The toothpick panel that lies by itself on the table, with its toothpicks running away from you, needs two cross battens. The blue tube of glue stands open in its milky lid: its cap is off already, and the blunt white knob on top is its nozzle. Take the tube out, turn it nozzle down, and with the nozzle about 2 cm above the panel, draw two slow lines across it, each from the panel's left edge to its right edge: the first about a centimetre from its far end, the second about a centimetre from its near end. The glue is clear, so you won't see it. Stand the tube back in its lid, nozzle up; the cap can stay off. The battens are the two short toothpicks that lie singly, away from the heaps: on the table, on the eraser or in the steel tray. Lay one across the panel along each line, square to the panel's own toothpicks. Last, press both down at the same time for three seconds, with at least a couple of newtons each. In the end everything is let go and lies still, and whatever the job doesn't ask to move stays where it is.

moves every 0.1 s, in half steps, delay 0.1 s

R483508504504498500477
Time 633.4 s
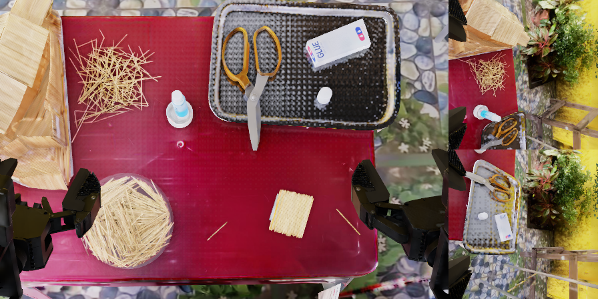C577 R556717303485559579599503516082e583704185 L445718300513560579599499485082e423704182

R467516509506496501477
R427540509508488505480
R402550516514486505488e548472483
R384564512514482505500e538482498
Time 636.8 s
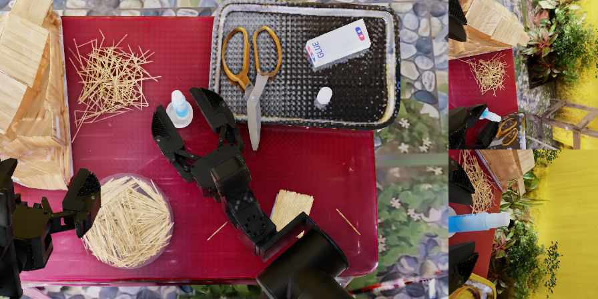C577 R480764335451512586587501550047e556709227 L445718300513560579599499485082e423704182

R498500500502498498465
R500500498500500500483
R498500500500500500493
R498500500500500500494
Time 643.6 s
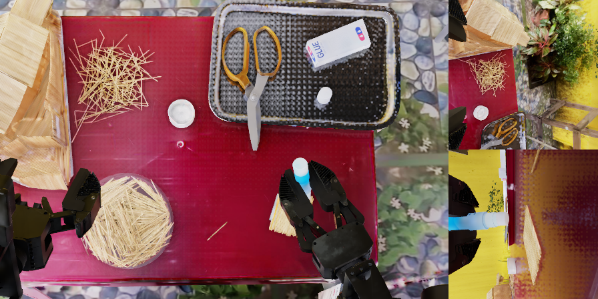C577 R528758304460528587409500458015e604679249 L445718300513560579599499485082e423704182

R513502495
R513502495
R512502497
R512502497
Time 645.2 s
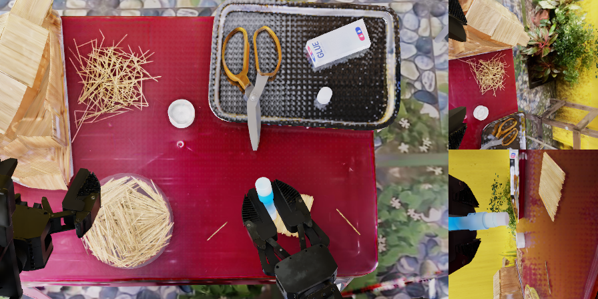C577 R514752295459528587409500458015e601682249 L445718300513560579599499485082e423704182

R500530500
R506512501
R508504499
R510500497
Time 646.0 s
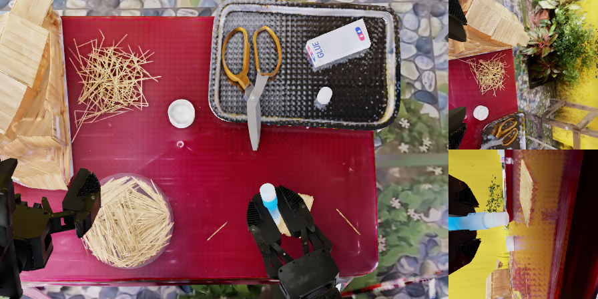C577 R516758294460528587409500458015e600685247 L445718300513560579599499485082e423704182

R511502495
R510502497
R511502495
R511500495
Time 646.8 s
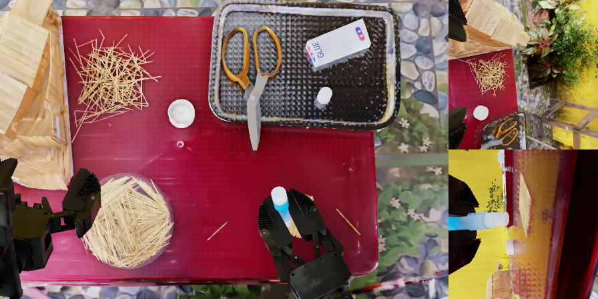C577 R520758293460528587409501458015e602684246 L445718300513560579599499485082e423704182

R509502495
R511502495
R513502495e509500487
R513502495e509500487
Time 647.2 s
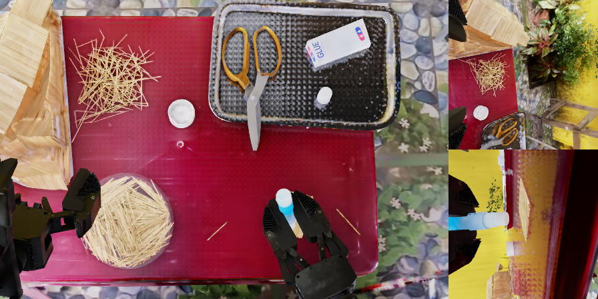C577 R522758292460528587409500458015e603684245 L445718300513560579599499485082e423704182

R510500497
R508498499
R510500497
R510500497
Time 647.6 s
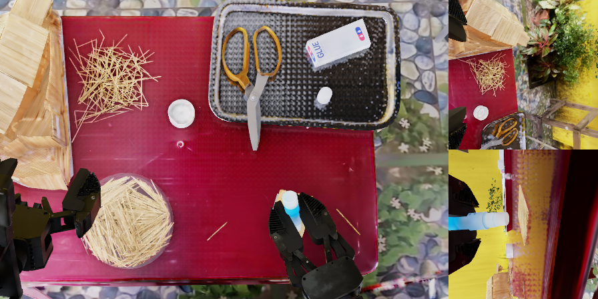C577 R524758292460528587409500458015e605683243 L445718300513560579599499485082e423704182

R511502495
R511502495
R511502495
R513502495
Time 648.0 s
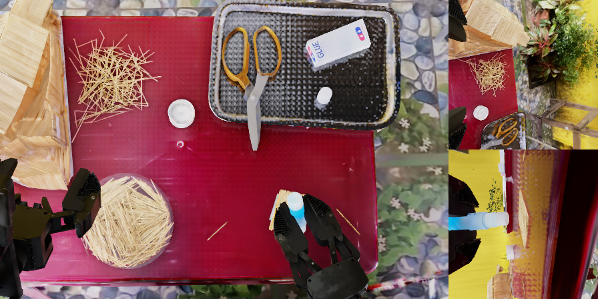C577 R526758291460528587409500458015e606683243 L445718300513560579599499485082e423704182

R513502495
R508502497
hold
hold
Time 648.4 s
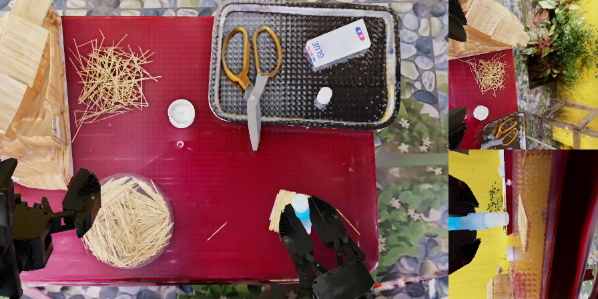C577 R528758291460528587409500458015e607682242 L445718300513560579599499485082e423704182

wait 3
R500486500
R500470500
R489444513491506525490
R478428522483514549490
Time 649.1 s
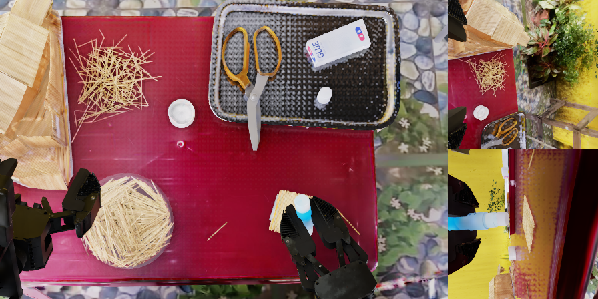C577 R528756290460528587409501458015e609680242 L445718300513560579599499485082e423704182

R462432536472520574490
R451442545465524591490
R443458548462524597490e466538495
R437472548460520596490e476538481
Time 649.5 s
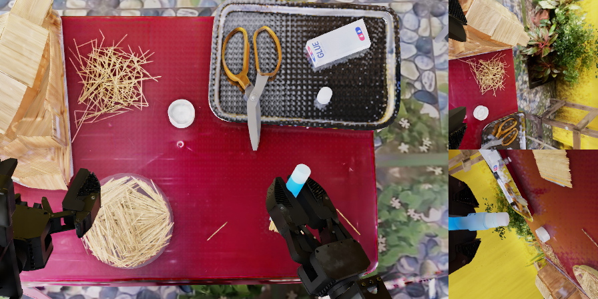C577 R521743299458525587420443479015e607682242 L445718300513560579599499485082e423704182

R434480554458522600490
R427476563455526610490
R419478568449526621490e483544446
R416476574444528631490e480546442
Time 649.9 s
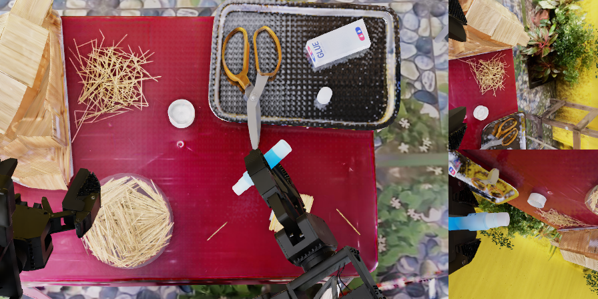C577 R511743307456525586460409506015e603688238 L445718300513560579599499485082e423704182

R421472582441530639490e471546447
R427468589441530639490e460548458
R438472594442530633490e445550466
R450480591448528619490
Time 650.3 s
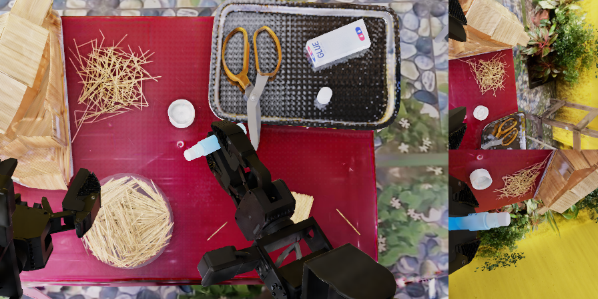C577 R494743318449521584537418543015e597696231 L445718300513560579599499485082e423704182

R462496579454524600490
R459512562454518592490
R465530551464514573490
R474550542475512552490
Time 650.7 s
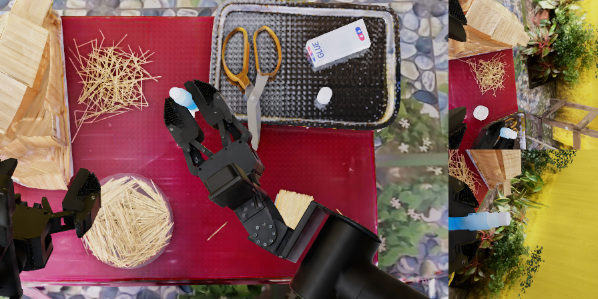C577 R483741332449512585583482552015e582705228 L445718300513560579599499485082e423704182

R488566521485506525490
R499568508495502506490
R506552505
R500528504
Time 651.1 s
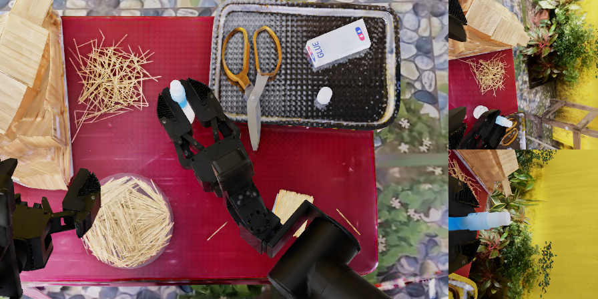C577 R481753335450512586587500550015e569708228 L445718300513560579599499485082e423704182

R498506504
R498498504
R498494504
R496492504
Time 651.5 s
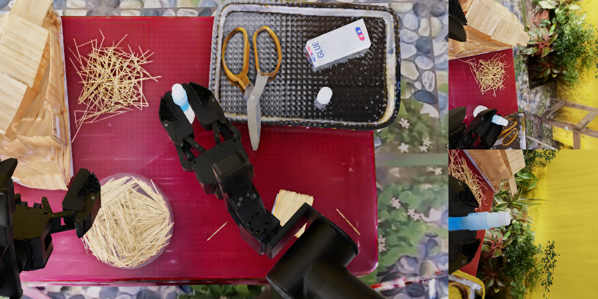C577 R481757335451512586587500550015e566708228 L445718300513560579599499485082e423704182

R496492504
R498494502
hold
hold
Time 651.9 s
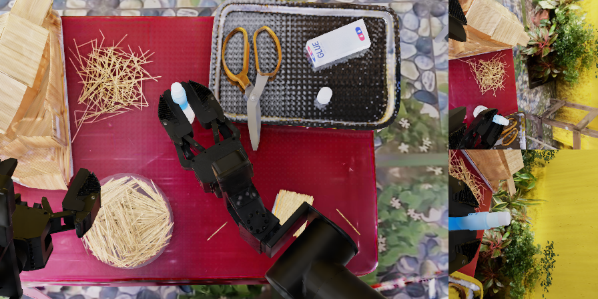C577 R481756335450512586587500550015e566708228 L445718300513560579599499485082e423704182

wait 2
R500518498
R498536498
R500546496
R504540498
R504528500
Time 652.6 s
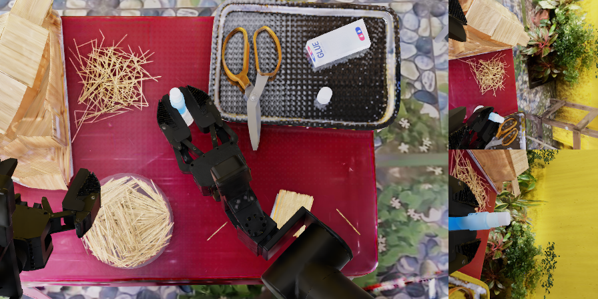C577 R480761335450511586586500550015e561708229 L445718300513560579599499485082e423704182

R504518500
R502508500500502500531e499496514
R502504500500500500531e503496512
R498504498500498498526
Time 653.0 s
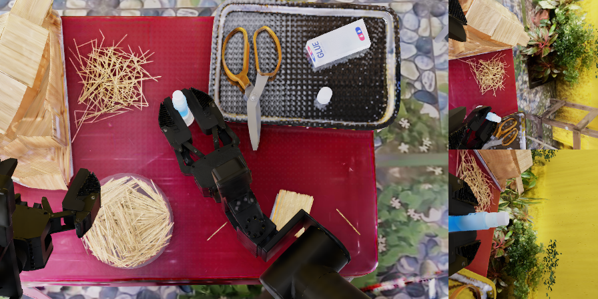C577 R481763335451511586587501549026e558708231 L445718300513560579599499485082e423704182

R502506498498500498512
R502506498
R502504498
R502506498
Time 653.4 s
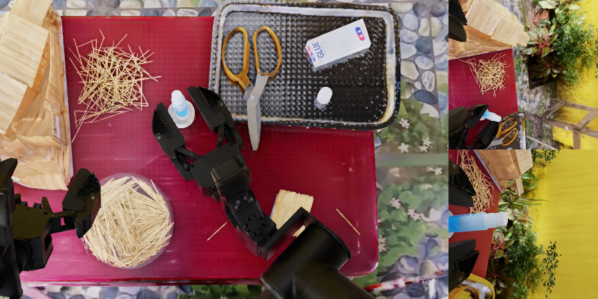C577 R480763335450511586587500550045e559708231 L445718300513560579599499485082e423704182

R502504498
hold
hold
hold
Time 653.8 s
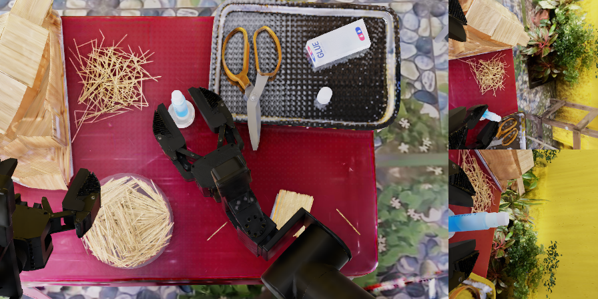C577 R481764335451512586587500550045e560708231 L445718300513560579599499485082e423704182

hold
R507494489
R512486477
R521472456
R524458438
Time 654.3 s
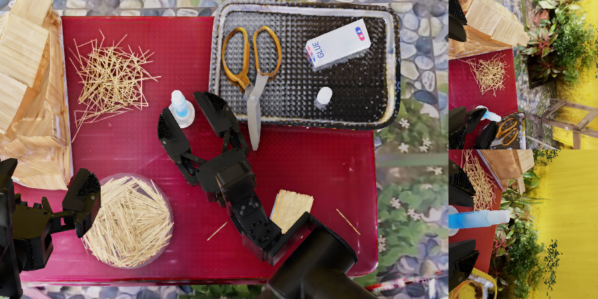C577 R483762332451512586587500549045e566708229 L445718300513560579599499485082e423704182

R520462446483484488500
R505470452474476479500
R500448460468468475500
R492456461472472479500
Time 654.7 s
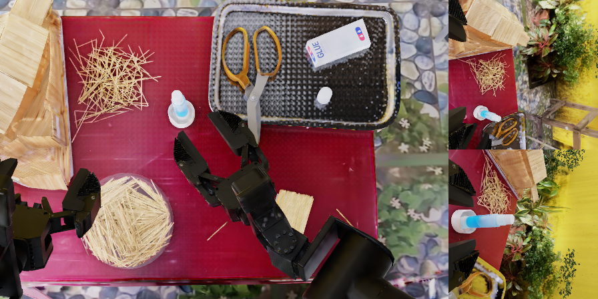C577 R489760321445532577581498558045e586703226 L445718300513560579599499485082e423704182

R505454454473460467465
R507472434463444452465
R516470445480430442472
R508474457496422443488
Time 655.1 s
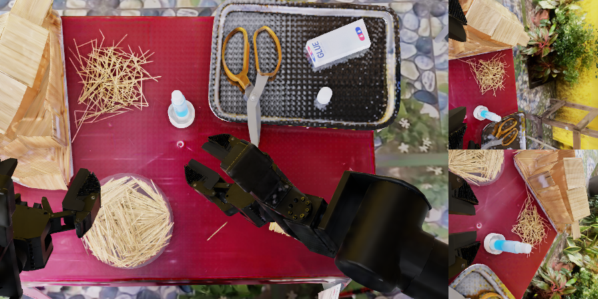C577 R490756308439565545556496582018e598691239 L445718300513560579599499485082e423704182

R517500451498422439500
R517504450500420440500
R518508446498418441500
R522512446498420439500
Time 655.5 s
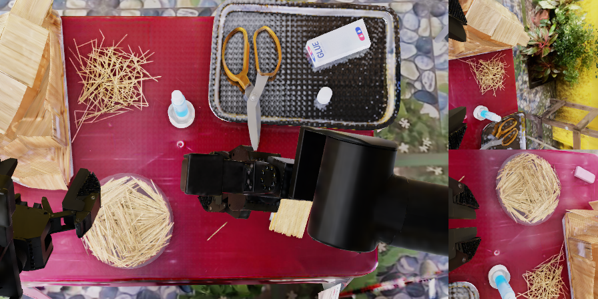C577 R493757296455589511498487599011e592674262 L445718300513560579599499485082e423704182

R525520454500424440500
R524526460502426442500
R523542472508444461500
R520552480510462479500e451500509
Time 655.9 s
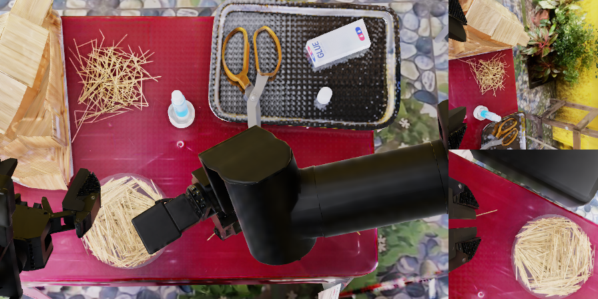C577 R496761286491600496445498584011e573659278 L445718300513560579599499485082e423704182

R518546484507478489500e480516498
R506530484503486492500
R501514494500492496500
hold
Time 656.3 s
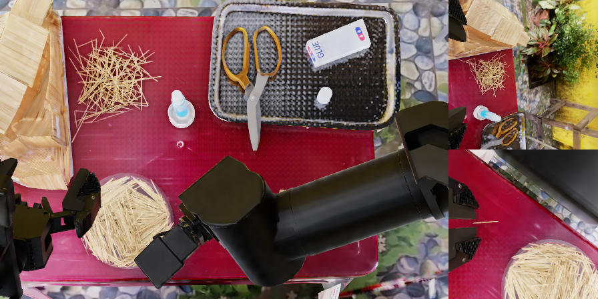C577 R499769283500600500433500574011e566659279 L445718300513560579599499485082e423704182

hold
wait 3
R498502500
R498508500
R498512498
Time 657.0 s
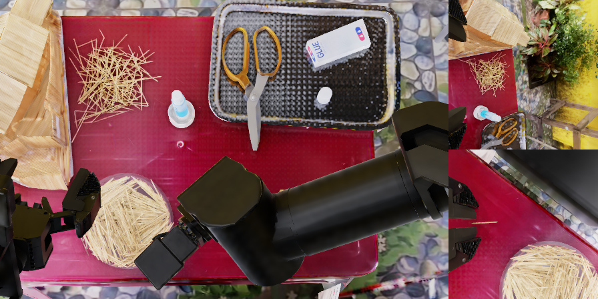C577 R499769283500600500432500574011e566659279 L445718300513560579599499485082e423704182

R496514496
R496516496
R496514496e505524490
R498514496e507526489
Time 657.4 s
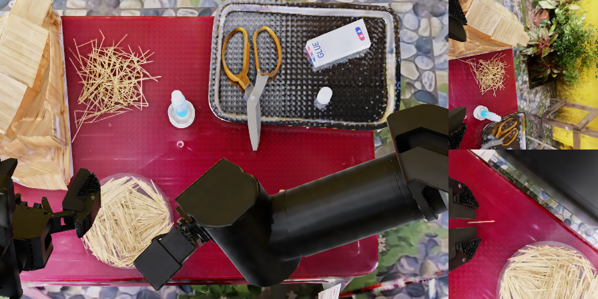C577 R498771283500600500432500573011e565661278 L445718300513560579599499485082e423704182

R499516492
R500514496
R498510498
R498508498
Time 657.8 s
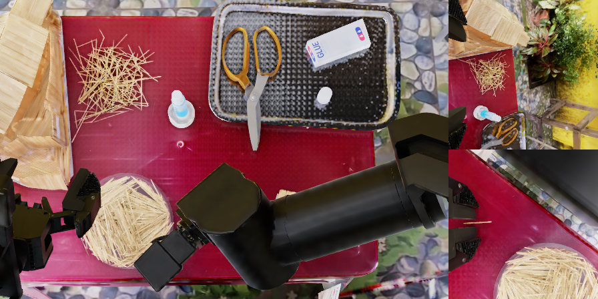C577 R498774282500600500432500574011e565664277 L445718300513560579599499485082e423704182

R498506498
R500506498
R498506498e507518491
R498508498e509522491
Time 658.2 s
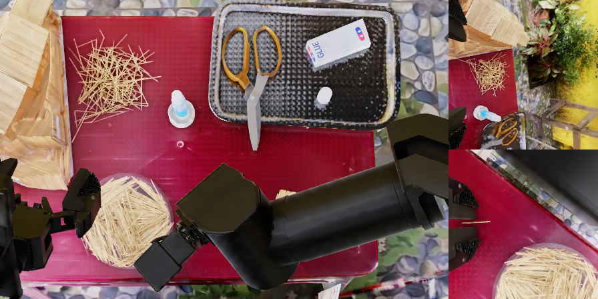C577 R498775283500600500432500573011e565665277 L445718300513560579599499485082e423704182

R501510492
R500500500
hold
hold
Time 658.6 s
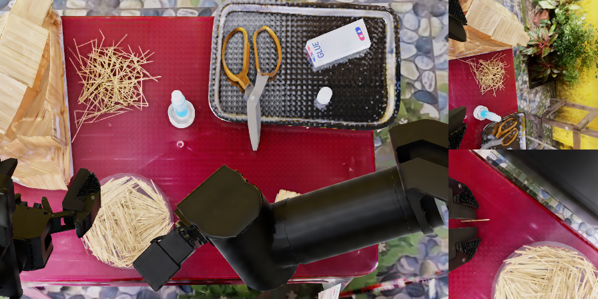C577 R498775283500600500432500573011e566667276 L445718300513560579599499485082e423704182

hold
R500502500500500500488
R500502500500500500488
R500502500500500500493
